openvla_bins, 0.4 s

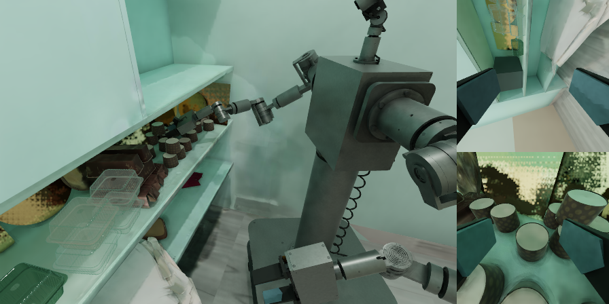R -303 -105 1171, -88 45 17, -10 -50 86, 74. L 80 301 502, -94 30 13, 33 80 50, 82. Base. Head -33 40. Camera 609, 0 -86 -51

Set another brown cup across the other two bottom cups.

123 135 138 129 124 126 231 128 128 128 128 128 128 255 128 128 128 128 128
